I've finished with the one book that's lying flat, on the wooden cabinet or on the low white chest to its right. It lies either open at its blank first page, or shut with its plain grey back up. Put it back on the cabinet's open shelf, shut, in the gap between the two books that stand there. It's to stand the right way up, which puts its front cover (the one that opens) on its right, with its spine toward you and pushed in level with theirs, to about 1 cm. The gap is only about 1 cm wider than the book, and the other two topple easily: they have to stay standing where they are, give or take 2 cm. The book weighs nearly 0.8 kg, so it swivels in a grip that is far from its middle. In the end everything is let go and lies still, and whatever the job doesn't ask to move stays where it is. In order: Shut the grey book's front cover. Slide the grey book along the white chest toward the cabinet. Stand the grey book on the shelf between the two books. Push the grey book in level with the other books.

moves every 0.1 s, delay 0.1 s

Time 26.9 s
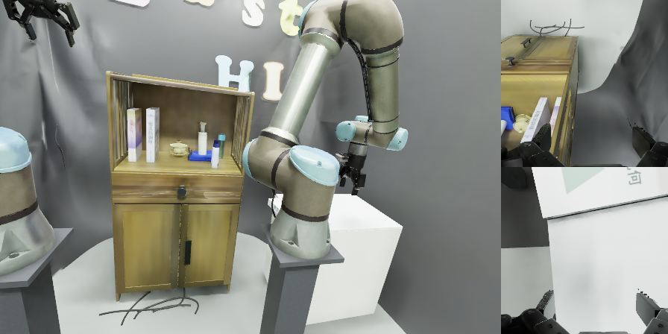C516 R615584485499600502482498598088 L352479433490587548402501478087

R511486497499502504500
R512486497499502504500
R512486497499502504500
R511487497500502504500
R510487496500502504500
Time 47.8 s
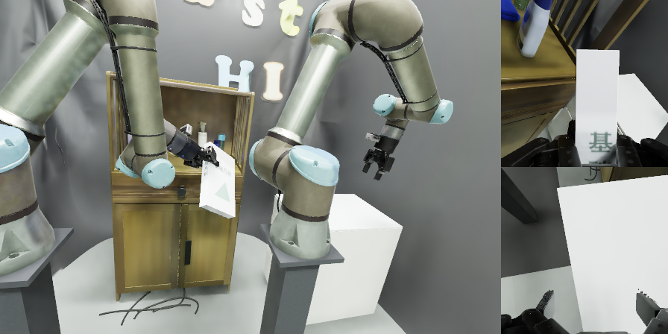C516 R629564480478597498494500600088 L467564465559554560580449467034

L486495499502494507490
L486495499502493507490
L484494499503492507490
L485495499503492507490
L484495499503491508490
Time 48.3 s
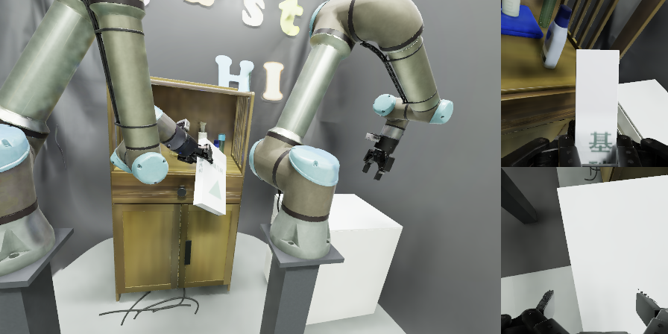C516 R629564480478597498494500600088 L459561465544557570589461476034

L484495500503490508490
L483494499503490508490
L487496500503492506490
L487495500502492506490
L486496500503491507490
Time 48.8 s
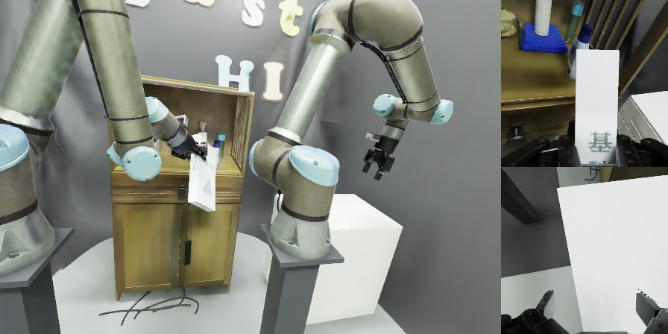C516 R629564480478597498494500600088 L454559465529557577594470486034

L483494500503490508490
L487496499503492507490
L487495500502493506490
L486496500502493506490
L483494500502492506490
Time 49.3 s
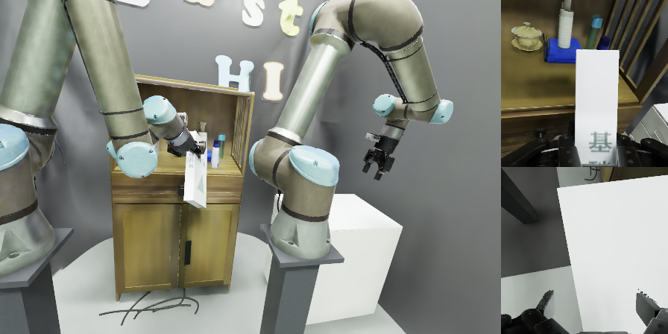C516 R629564480478597498494500600088 L446556465511556582598482499034

L483494500502492506490
L486495500502494505490
L486496500502495505490
L486496500502495505490
L484494500502495504490
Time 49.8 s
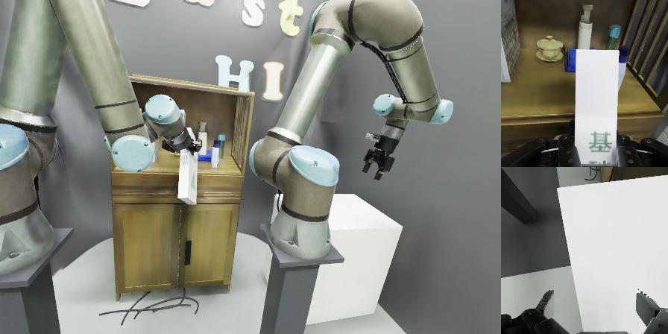C516 R629564480478597498494500600088 L440554465501554584599488507034

L484494500501495504490
L484494500501495504490
L483494501501495505490
L484494501502495504490
L484495500501496503490
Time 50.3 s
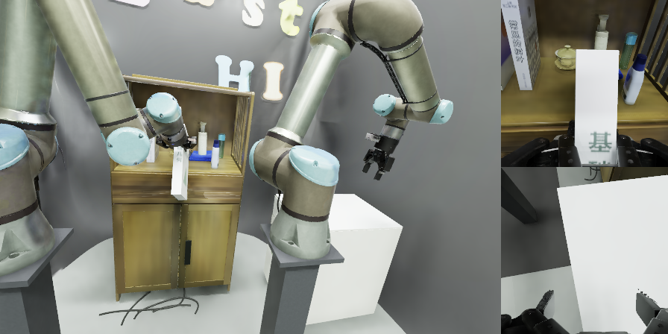C516 R629564480478597498494500600088 L433551465491552585599494514034

L484495500501497502490
L484494501501498502490
L483494501501498503490
L483494501501498502490
L483495501500498502490
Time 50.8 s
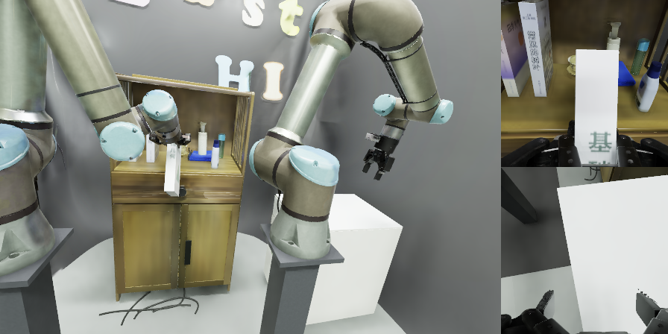C516 R629564480478597498494500600088 L426548466486550585598496518034

L483494501501498502490
L485494501500498502490
L484495501
L484495501
L484495501
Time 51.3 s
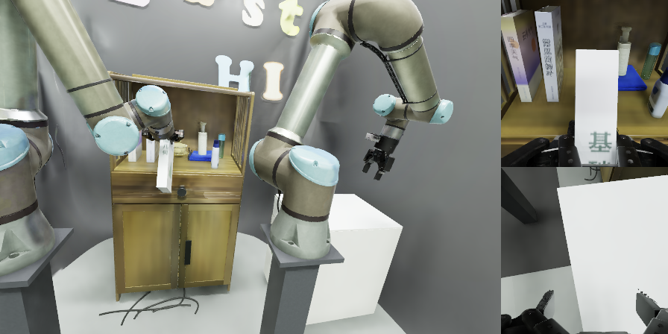C516 R629564480478597498494500600088 L420546466484550585598498520034

L484494501
L484495501
L483495501
L484495501500499501490
L485495501
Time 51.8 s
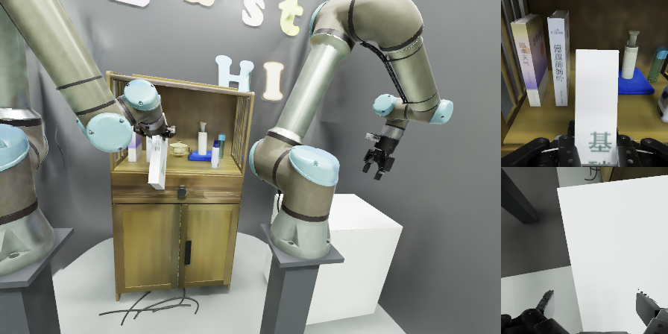C516 R629564480478597498494500600088 L413543466484550585598498520034

L485495501
L484494501
L484494501
L484494501
L484495501
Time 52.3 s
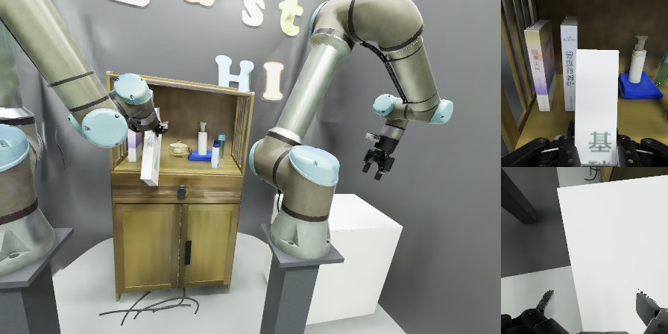C516 R629564480478597498494500600088 L406540467483550585598498521034

L484494501
L484494501
L485494501
L486493502501500501490
L487492502
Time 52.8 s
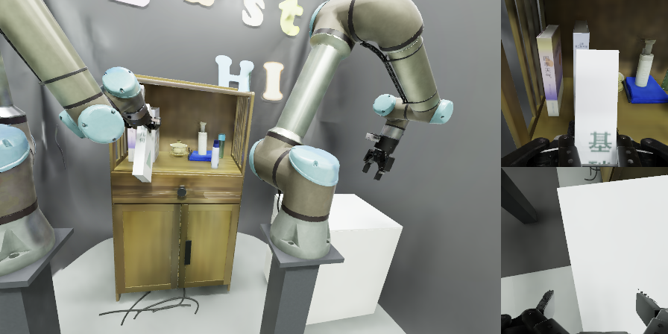C516 R629564480478597498494500600088 L399537468483549585598498521034

L487490502501499501490
L487490502
L487489502501498500490
L487490503
L487490502501499501490
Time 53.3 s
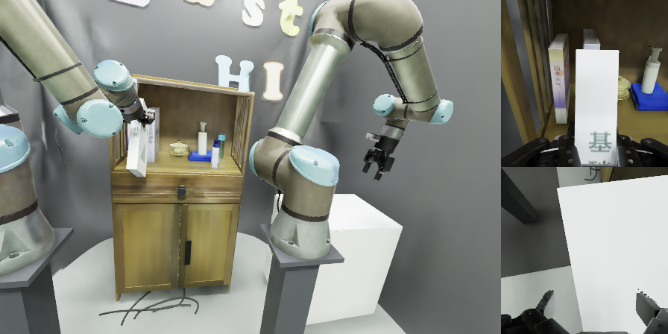C516 R629564480478597498494500600088 L394533468481548586597498523034

L489491503
L489490502501499501490
L489489503
L488489503502498500490
L489490503
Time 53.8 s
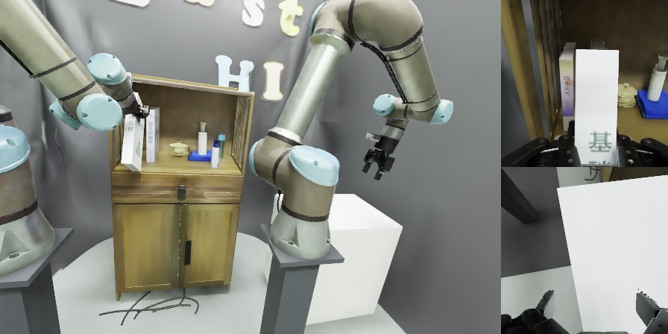C516 R629564480478597498494500600088 L388528469480546586597498524034

L494494502
L497497501
hold
hold
L499502506502500501490
L497503512504500502490
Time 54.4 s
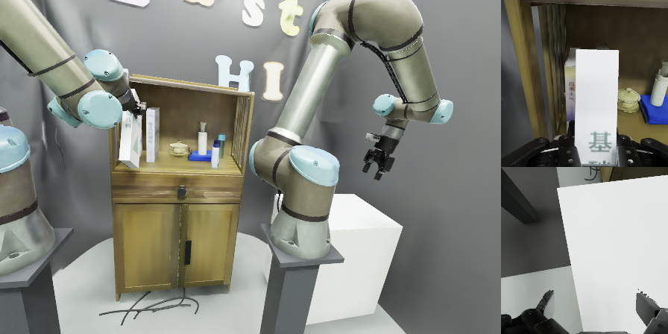C516 R629564480478597498494500600088 L387526471479544587597498524034

L495505516505500503490
L495504516505500503490
L495505515505500502490
L496504516504500501490
L497503511
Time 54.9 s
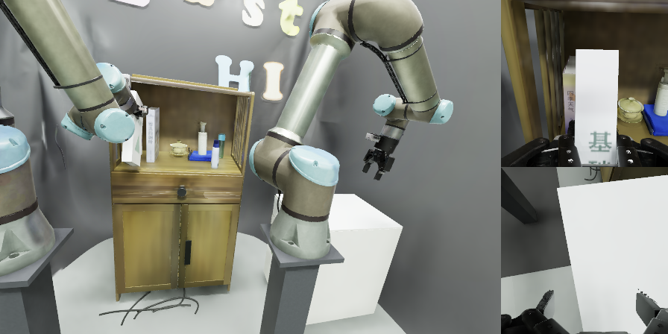C516 R629564480478597498494500600088 L385528478478537590597499524034

L498501510
L498501508
L497501512
L497502512
L496501514
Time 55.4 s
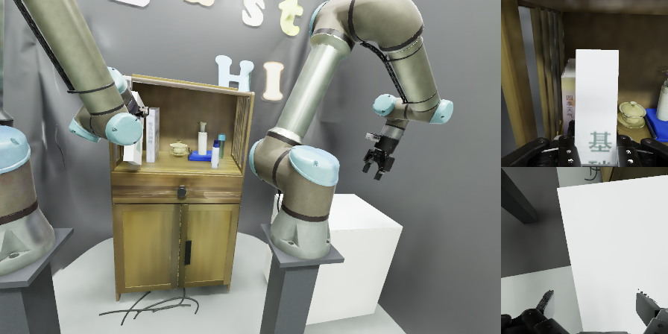C516 R629564480478597498494500600088 L384528483478537590597499524034

L496501515
L495501517
L495501517
L495501516
L496501516
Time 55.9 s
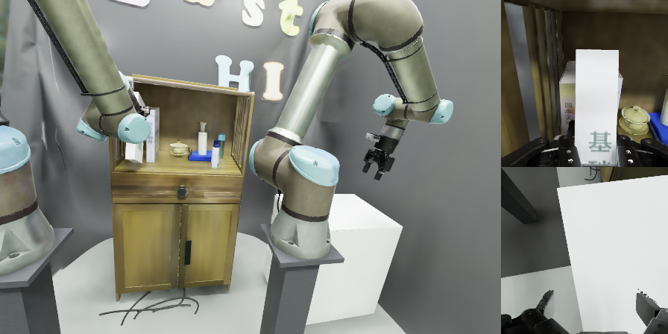C516 R629564480478597498494500600088 L382528489478537590597499524034

L498502510
L497501511
L497501512
L495501517
L496502516
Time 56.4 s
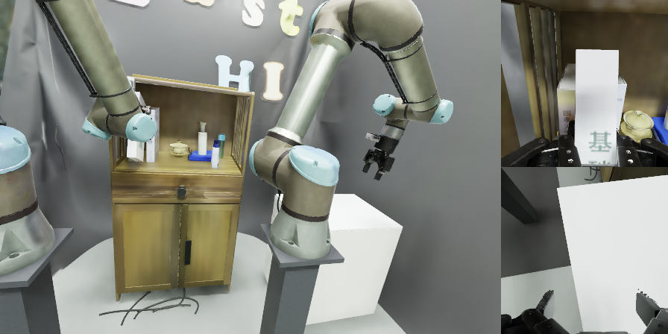C516 R629564480478597498494500600088 L381529495478537590597499524034

L496502516
L496502516
L496502516
L497501511
L498505510501500501490
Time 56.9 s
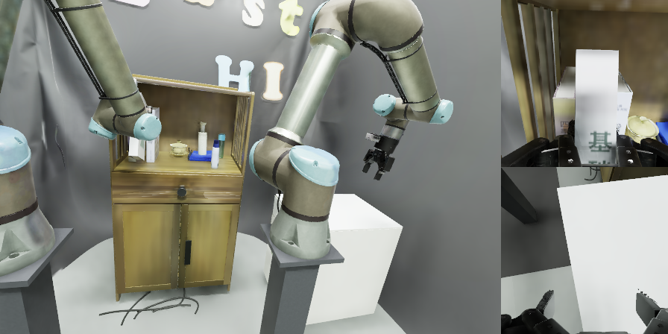C516 R629564480478597498494500600088 L379529502478537590597499524034

L497508510
L497508509
L499506501502500500490
L502506494503500501490
L503507489506500502490
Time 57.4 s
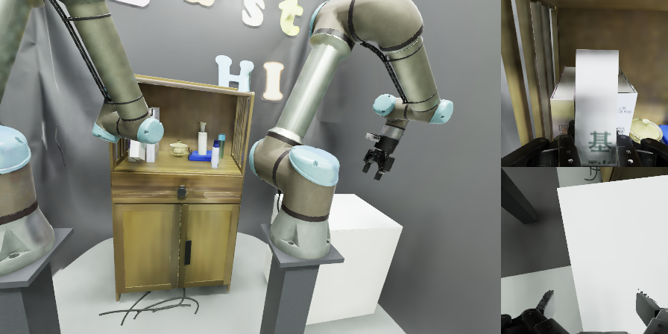C516 R629564480478597498494500600088 L378531504478534591597499524034

L504506486507500502490
L504506485508500502490
L504506484508500502490
L503506487506500502490
L504506487507500502490
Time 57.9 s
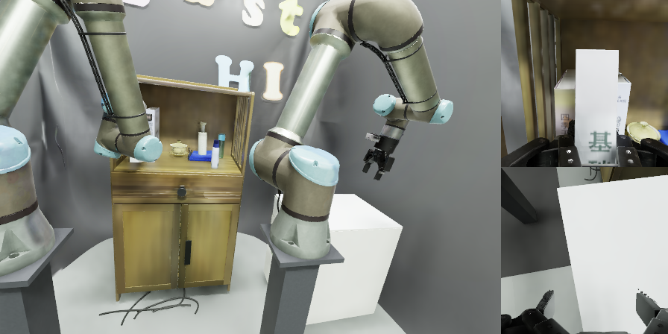C516 R629564480478597498494500600088 L380533497477522595597499524034

L504507487507500502490
L504508485508500503490
L503508485508500503490
L504507485508500503490
L503506490505500502490
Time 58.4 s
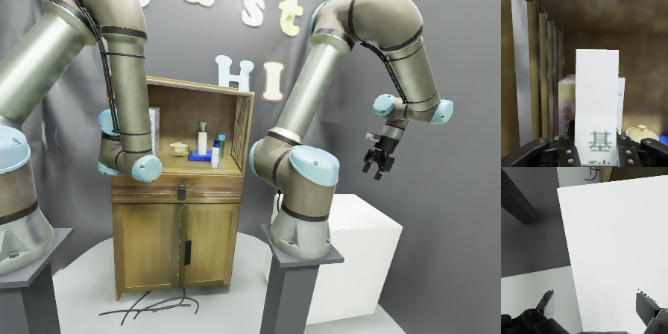C516 R629564480478597498494500600088 L382536491476508597597499524034

L503507491506500502490
L502509491508500502490
L503510492508501502490
L500506502504500501490
L497502511
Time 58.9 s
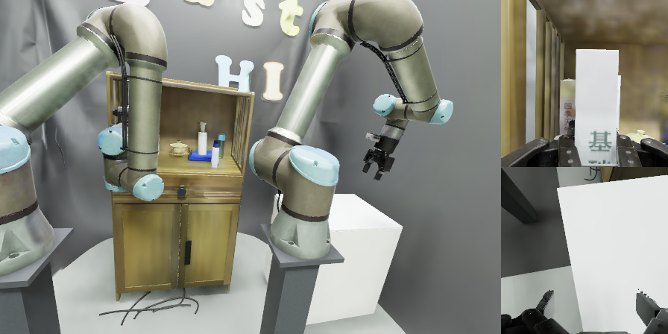C516 R629564480478597498494500600088 L382539489476499597597499524034

L496501514
L496501513
L497501514
L496501515
L496501514
